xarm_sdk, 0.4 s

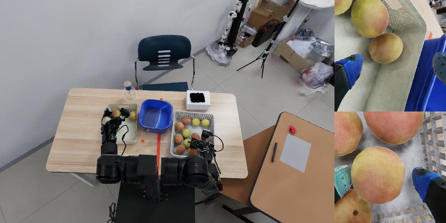R 262 -262 33, 35 -11 -93, -30 -95 0, 64. L 421 216 100, 75 -24 -62, 39 -60 70, 78. Camera -185 -45 1231, 49 0 -87, 3 -100 2
right.set_servo_cartesian([261.7, -262.3, 32.8, 180.0, -21.6, -17.3])
right.set_gripper_position(580)
left.set_servo_cartesian([421.2, 216.4, 99.9, 131.6, -20.8, 54.5])
left.set_gripper_position(711)

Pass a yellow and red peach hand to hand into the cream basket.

right.set_servo_cartesian([263.8, -261.3, 31.8, 180.0, -21.9, -17.0])
right.set_gripper_position(411)
left.set_servo_cartesian([349.9, 241.3, 176.2, 163.4, -43.8, 18.3])
left.set_gripper_position(725)
